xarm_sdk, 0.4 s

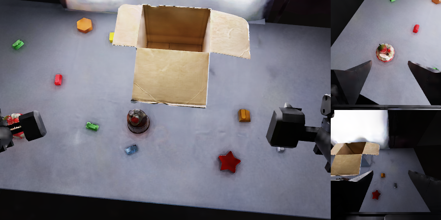R 352 -247 286, 78 1 -63, 0 -100 -2, 85. L 325 398 80, 45 20 -87, 41 -91 0, 86. Camera 148 -1 747, 37 3 -93, 9 -100 0
right.set_servo_cartesian([352.1, -246.7, 286.0, -177.8, -51.0, -2.0])
right.set_gripper_position(841)
left.set_servo_cartesian([324.5, 398.3, 79.9, 180.0, -29.4, 24.4])
left.set_gripper_position(850)

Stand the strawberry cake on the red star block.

right.set_servo_cartesian([352.1, -246.7, 286.1, -177.8, -51.0, -2.0])
right.set_gripper_position(850)
left.set_servo_cartesian([335.9, 406.4, 59.7, 180.0, -29.4, 24.8])
